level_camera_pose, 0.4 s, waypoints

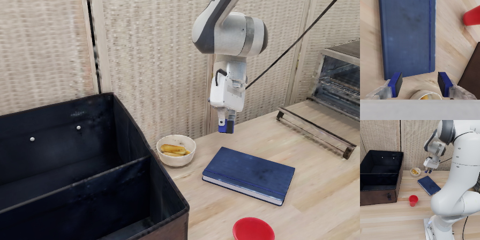R 125 450 744, -6 85 -53, -42 -50 -76, 59. Camera 559, 0 50 87, 100 0 0
R531613436494585447458450424059

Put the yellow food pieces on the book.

R501617438504599489465491407040
